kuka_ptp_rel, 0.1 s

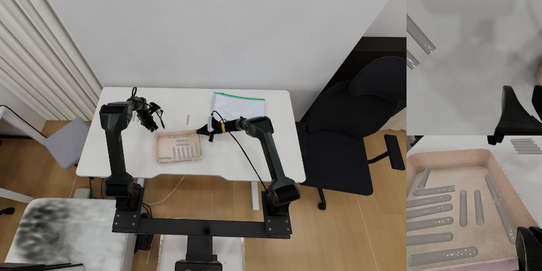R joints 17 162 -97 -85 -65 29, 392 35 54, -2 94 -35, 100 1 -1, 4. L joints 0 133 -81 -3 42 39, 397 308 61, -6 -3 -100, -59 -81 6, 20. Camera -187 -24 1106, 47 3 -88, 4 -100 -1

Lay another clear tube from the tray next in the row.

R: GRIP(3.3)
L: PTP_REL {A1 -0.61, A2 -0.68, A3 1.57, A4 -0.16, A5 -0.69, A6 1.38}
L: GRIP(18.3)
